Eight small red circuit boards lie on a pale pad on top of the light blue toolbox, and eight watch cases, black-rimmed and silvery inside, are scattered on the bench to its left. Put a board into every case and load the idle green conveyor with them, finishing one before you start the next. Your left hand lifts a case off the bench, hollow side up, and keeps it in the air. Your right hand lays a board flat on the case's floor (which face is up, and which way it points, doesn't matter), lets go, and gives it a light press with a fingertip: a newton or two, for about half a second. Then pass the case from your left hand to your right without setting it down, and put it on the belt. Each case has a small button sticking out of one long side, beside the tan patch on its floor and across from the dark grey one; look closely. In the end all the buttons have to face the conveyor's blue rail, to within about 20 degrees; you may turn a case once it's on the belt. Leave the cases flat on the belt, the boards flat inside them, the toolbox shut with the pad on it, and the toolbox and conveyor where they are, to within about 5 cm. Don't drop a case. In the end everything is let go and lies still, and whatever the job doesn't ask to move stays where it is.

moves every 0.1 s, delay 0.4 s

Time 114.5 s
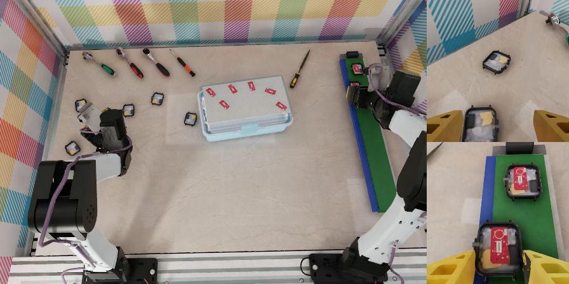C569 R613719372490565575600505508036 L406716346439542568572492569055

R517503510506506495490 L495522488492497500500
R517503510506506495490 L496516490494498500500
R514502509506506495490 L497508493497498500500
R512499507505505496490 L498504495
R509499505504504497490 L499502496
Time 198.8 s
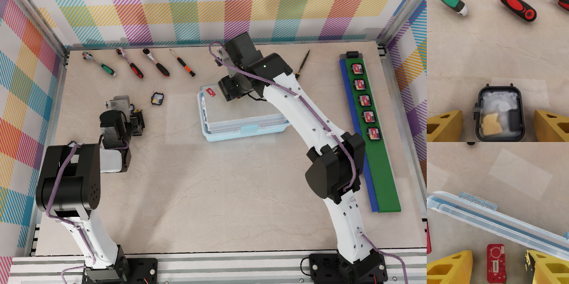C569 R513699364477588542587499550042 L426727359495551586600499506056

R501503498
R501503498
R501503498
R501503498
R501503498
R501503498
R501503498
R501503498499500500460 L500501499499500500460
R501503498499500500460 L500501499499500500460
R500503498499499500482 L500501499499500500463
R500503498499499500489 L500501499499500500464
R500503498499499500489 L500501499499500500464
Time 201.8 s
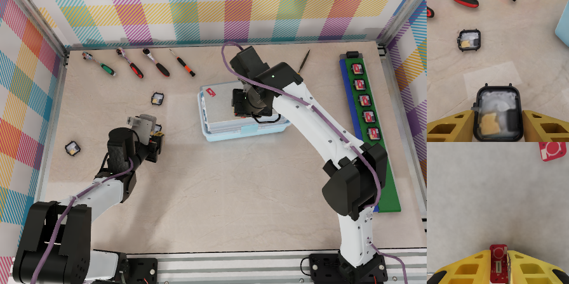C569 R519698340482596522598519496013 L453714334530556577593498464037

R509466454487545512490 L567483453504527498490
R509467454488544510490 L567483455504526498490
R508471455487543507490 L566482458504524497490
R502475462489537507490 L566477463505523496490
R499478467491533507490 L566472469506521495490
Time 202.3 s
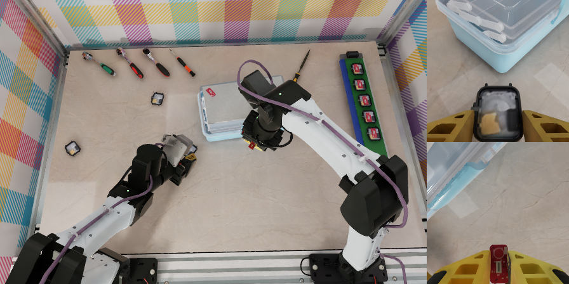C569 R524701316484599498581511442013 L479709316556556562575497434037

R491481476496523508490 L558475476505517495490
R485483484501515508490 L549481479504514496490
R481483492505507508490 L535485487503510496490
R480483498508503509490 L527486492503507495490
R483480506510502510490 L518486498503504495490
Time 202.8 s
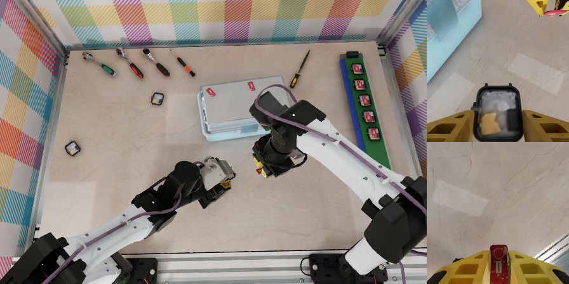C569 R528700297482597484546494412013 L505706298573556540549497413037

R486478511510501510490 L513487500503503495490
R488476513511501511490 L511486502504502495490
R489476513511501511490 L510486502504502495490
R489476513511501511490 L510486502504502495490
R489476512510501510490 L510486502504502495490
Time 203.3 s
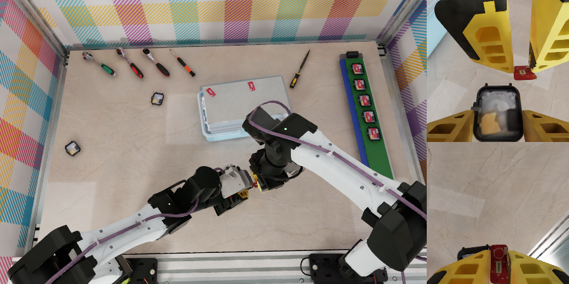C569 R525702290483596479540487409013 L514705293577556532540498408037

R491478511509501509490 L510487502503502495490
R493483509507501507490 L508489502503501496490
R495489507504500504490 L506491502503501496490
R496494505503500502490 L504493501502501497490
R497496504 L502496501
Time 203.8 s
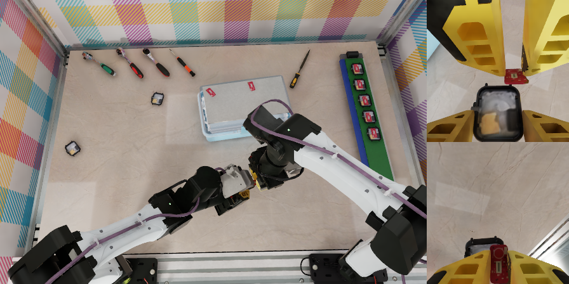C569 R524700291479596483539493408013 L515704293577555532539498408037

R499498502
hold
hold
hold
hold
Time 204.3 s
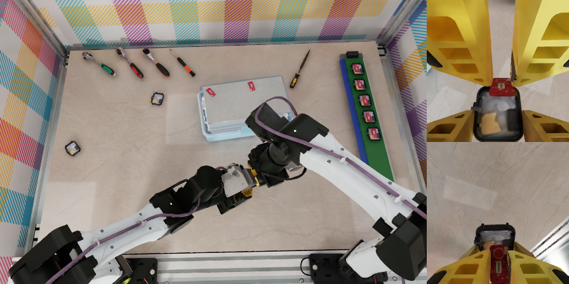C569 R522697293474596488539499408013 L517701294579552532539499408037

R498503502501500501490
R496506503502500501490
R496510502
R497513500
R500515497
R502516494
